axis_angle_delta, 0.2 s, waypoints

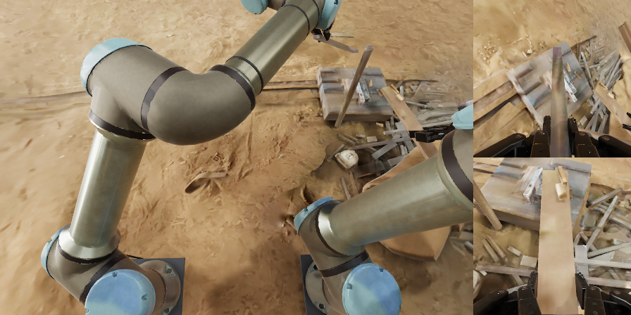R 437 -586 145, 50 13 -85, 26 -97 0, 45. L 709 -268 287, -10 -60 -79, -52 -65 56, 22. Camera 72 23 809, 40 -2 -92, -2 -100 1

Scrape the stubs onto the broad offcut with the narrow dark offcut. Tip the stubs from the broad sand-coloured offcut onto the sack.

right position: 5.1 -2.4 -1.7; rotation: 0.00 0.00 -1.00 8.8; gripper: 0.5
left position: -0.5 -0.3 -1.2; rotation: 0.09 -0.58 -0.81 15.5; gripper: 0.0
